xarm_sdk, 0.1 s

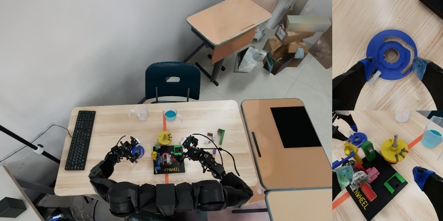R 294 -68 181, 55 65 -52, 76 -65 0, 91. L 323 185 29, 30 -39 -87, -78 -63 1, 55. Camera -87 -10 1242, 50 0 -87, -3 -100 -2
right.set_servo_cartesian([293.6, -68.2, 180.6, -179.5, -58.5, 49.3])
right.set_gripper_position(839)
left.set_servo_cartesian([322.8, 184.5, 29.0, 179.4, -29.7, -51.0])
left.set_gripper_position(513)

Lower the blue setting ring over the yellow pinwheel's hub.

right.set_servo_cartesian([293.6, -68.3, 180.5, -179.5, -58.5, 49.3])
right.set_gripper_position(846)
left.set_servo_cartesian([325.8, 183.8, 26.5, 179.9, -30.2, -51.2])
left.set_gripper_position(515)
